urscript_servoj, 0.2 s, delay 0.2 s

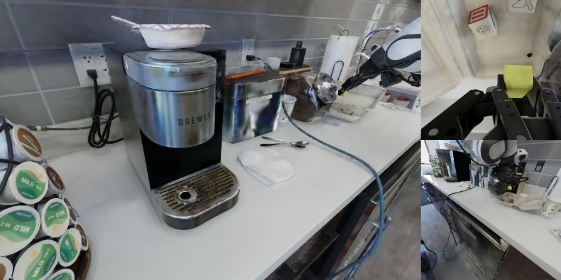R joints -59 53 42 -75 -23 150 -22, 771 -398 111, 57 -1 -82, 2 100 0, 30. Camera 352 625 377, 71 -49 -50, -56 -83 2
servoj([-1.0324, 0.9199, 0.7303, -1.3167, -0.3932, 2.6124, -0.3852])
rq_move(166)

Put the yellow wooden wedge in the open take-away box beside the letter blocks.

servoj([-0.8269, 1.2264, 0.6386, -0.8910, -0.4046, 2.5186, -0.4359])
rq_move(255)
